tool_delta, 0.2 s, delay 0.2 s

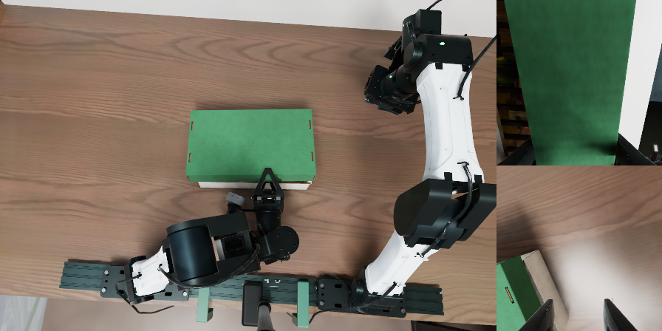R 286 723 385, -11 98 18, 92 17 -36, 31. L 55 830 245, 1 7 100, -4 -100 7, 42. Camera 925, 1 95 31, 100 -1 0

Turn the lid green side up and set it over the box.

R500500500500500500501 L492486494500500504493
